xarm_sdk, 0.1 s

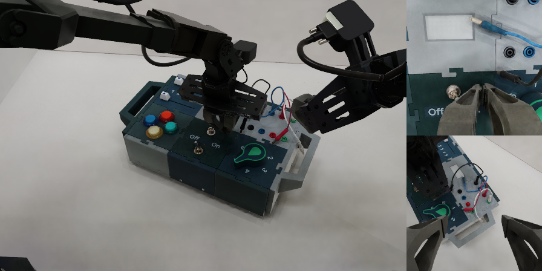R 296 -161 234, 63 31 -72, 53 -84 11, 71. L 355 -28 113, 14 -13 -98, -42 -90 6, 0. Camera -129 -13 617, 67 4 -74, 4 -100 -2
right.set_servo_cartesian([296.0, -160.9, 233.7, 171.2, -43.7, 38.6])
right.set_gripper_position(850)
left.set_servo_cartesian([354.8, -28.3, 113.0, 176.6, -10.6, -24.5])
left.set_gripper_position(0)

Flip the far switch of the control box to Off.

right.set_servo_cartesian([296.1, -160.8, 233.9, 171.3, -43.7, 38.5])
left.set_servo_cartesian([355.7, -14.2, 111.8, 177.7, -7.9, -24.5])
